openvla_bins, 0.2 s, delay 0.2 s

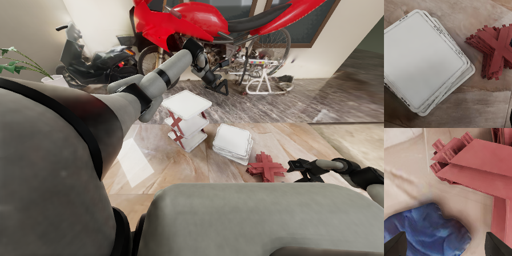R 500 243 564, -32 65 69, 7 -71 70, 53. L 149 -185 578, 70 47 54, 34 45 -83, 89. Base. Camera 751, 0 -70 -71

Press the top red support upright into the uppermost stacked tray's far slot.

128 128 128 128 128 128 152 128 128 128 128 128 128 252 136 126 130
